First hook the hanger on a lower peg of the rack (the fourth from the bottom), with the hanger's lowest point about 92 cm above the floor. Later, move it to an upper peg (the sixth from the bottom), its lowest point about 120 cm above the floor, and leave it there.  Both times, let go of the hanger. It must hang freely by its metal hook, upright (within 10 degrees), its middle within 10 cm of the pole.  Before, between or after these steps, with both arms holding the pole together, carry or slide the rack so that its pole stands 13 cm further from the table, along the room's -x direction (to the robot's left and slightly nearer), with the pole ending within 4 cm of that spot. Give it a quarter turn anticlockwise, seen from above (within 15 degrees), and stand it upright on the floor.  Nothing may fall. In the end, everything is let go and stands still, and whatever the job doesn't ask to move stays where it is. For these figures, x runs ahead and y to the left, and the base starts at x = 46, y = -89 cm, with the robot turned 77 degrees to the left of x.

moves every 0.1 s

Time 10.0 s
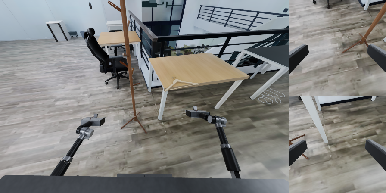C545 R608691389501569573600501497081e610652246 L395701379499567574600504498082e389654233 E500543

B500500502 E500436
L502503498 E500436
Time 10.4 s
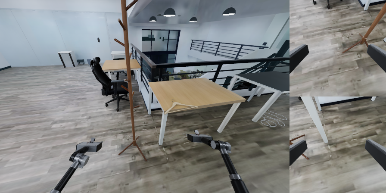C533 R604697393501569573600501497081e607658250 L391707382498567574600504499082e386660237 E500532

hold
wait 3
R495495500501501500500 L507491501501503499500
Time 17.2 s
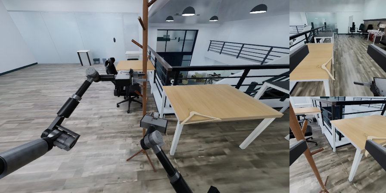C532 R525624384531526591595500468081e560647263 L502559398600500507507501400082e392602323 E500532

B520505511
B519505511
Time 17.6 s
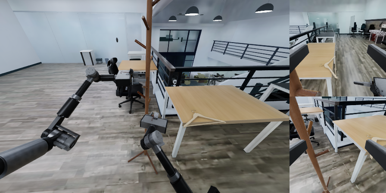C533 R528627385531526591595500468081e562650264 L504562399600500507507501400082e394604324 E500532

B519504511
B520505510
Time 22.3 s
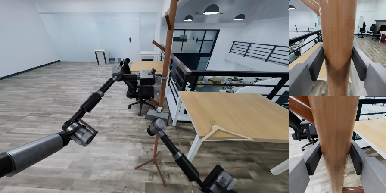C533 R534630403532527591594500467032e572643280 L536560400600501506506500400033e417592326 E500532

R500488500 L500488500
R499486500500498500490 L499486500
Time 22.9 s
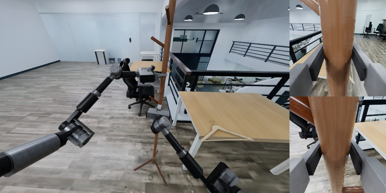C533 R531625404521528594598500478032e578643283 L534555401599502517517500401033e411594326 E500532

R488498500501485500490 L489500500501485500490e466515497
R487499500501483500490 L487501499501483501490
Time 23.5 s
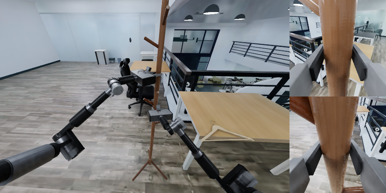C533 R520626403482528594598502518032e598645284 L525555403584502555555499416033e405608320 E500532

R487498500501482499490 L487500499502482500490
R487498500501481499490 L486499500501482500490
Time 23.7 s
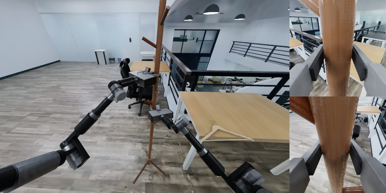C533 R518626403472527592596502529032e604643285 L522555403577502564564500423033e411614316 E500532

R488499500501482499490 L487499499501482500490
R488498501502482499490 L486499499501482501490e522512488
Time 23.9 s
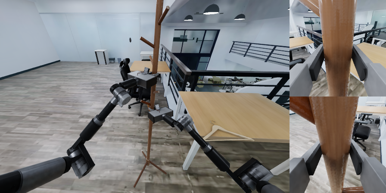C533 R514626403459527587591502542032e612640288 L519555404567501574574500433033e419620311 E500532

R488498501502482499490 L487500499501482501490e514504494
R488498501502482498490 L487498499502482500490
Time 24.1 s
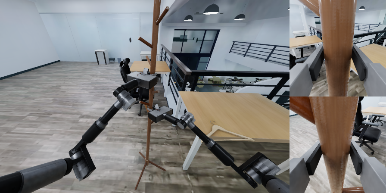C533 R510626402444526579582502558032e621634293 L514555404553501585585500447033e424621309 E500532

R488498501502482499490 L486498499501482500490
R489499501502482499490 L487500499500483501490e513495500
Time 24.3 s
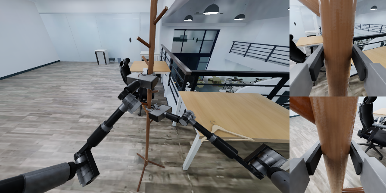C533 R507625402433525570573502569032e628626298 L511555404540501592592501460033e429622307 E500532

R487499501501482499490e517468522 L487499499501482501490e505489507
R489500502502482497490e504478516 L488497499502482500490
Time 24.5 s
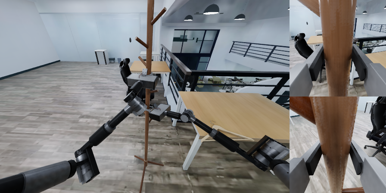C533 R504626401426526562565502576032e631621302 L508555404530501595595500470033e429620309 E500532

R487498501502482499490 L487498499501482501490
R487498500501483500490 L488498498501484501490e507483509
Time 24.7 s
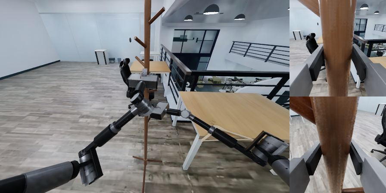C533 R501625401416526549550501586032e629618305 L504555404513500599599500487033e434618308 E500532

R488499500501485500490e470515499 L489499499501486501490e500479515
R490499500501488500490e467518497 L491496499501488501490
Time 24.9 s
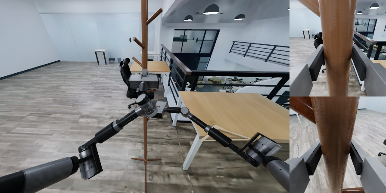C533 R499626401413526541542500591032e625620306 L501555404505500600600499495033e434615311 E500532

R491499499501491501490 L494498499501490502490
R493498500501493501490 L496499499501493502490e499487509
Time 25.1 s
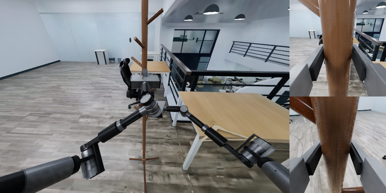C533 R497626401410525535536500593032e619622306 L500555404497499600600501503033e437613311 E500532

R495499500501495500490 L497500500500496501490e494487511
R497498500e488505498 L499497500
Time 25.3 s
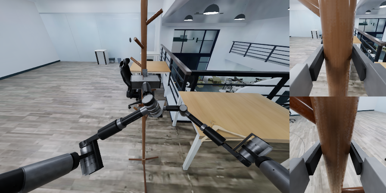C533 R496626401408525531532500595032e617622306 L499555404494499600600501506033e435610313 E500532

Re491507496
R499498500
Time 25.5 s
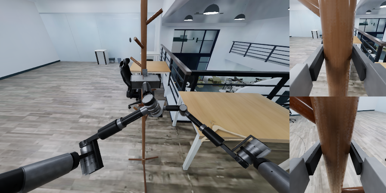C533 R496626401408525531532500595032e615623306 L499555404493499600600501507033e435610313 E500532

hold
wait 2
R501501500 L500502499
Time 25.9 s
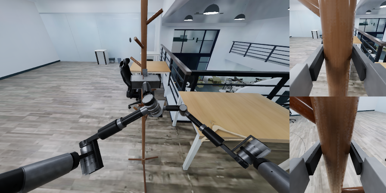C533 R496626401408525531532500595032e615623305 L499555404494499600600501506033e435610313 E500532

R502504500 L501505499
R502507501 L501508500501500499490
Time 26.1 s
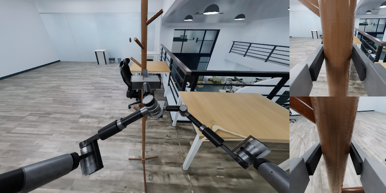C533 R497627401408525531532500595032e615624305 L500556404494499600600501506033e435610313 E500532

R502508501 L501508500e493501502
R501508501e492509494 L500509499e493500503
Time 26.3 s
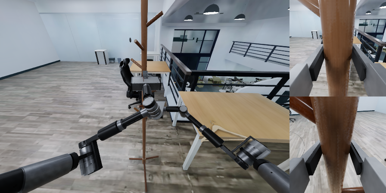C533 R497628401408525531532499595032e615624305 L500557404494498600600501506033e434611313 E500532

R501509500501500499490e490510493 L500508499
R500507500 L500507500
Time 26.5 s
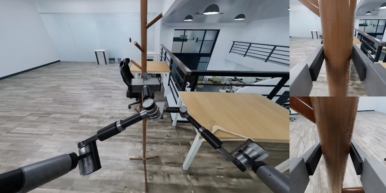C533 R497630401408525531532499595032e612627303 L500560403494498600600500506033e433611313 E500532

R499506500 L500506500
R499503500500500500540 L500504500500500500540
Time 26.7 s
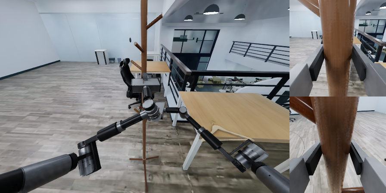C533 R497630401408525531532499595033e612627303 L500560404494498600600501506033e433612313 E500532

R500501499500500500540 L500502500500500500540
R500501500499500500537 L500501500500500499536
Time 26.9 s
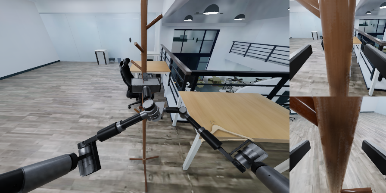C533 R497630401408524531532497595072e612627303 L500560403494497600600502507072e433612313 E500532

R500501500499500500510 L500501500500500498510
hold
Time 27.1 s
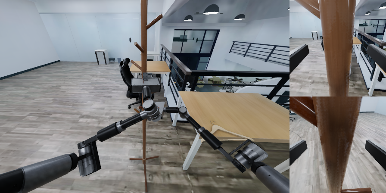C533 R497630401408524531532497595082e611627303 L500559403494497600600501506081e433612313 E500532

hold
hold
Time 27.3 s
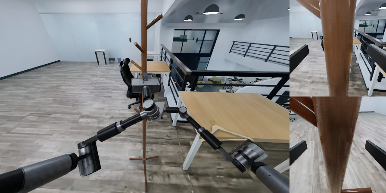C533 R497630401408524531532498595082e611627303 L500559403494497600600501506081e433612313 E500532

hold
R514497495 L501501486
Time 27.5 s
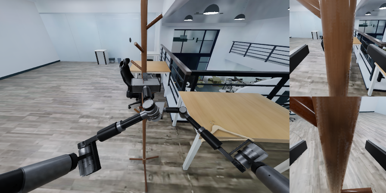C533 R497629401408524531531498595082e613627303 L500560402493497600600500507081e433612313 E500532

R529493491 L502501471
R544490488e531509483 L492506471498501500500
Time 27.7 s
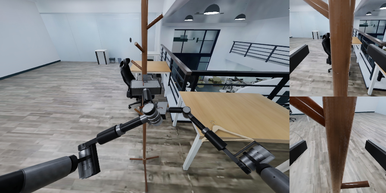C533 R504627398408524531531498595082e618628300 L499560396494497600600500506081e432614312 E500532

R552488485500501500500e535510478 L482510477497502500500
R558491486497505502500 L463517494495502500500
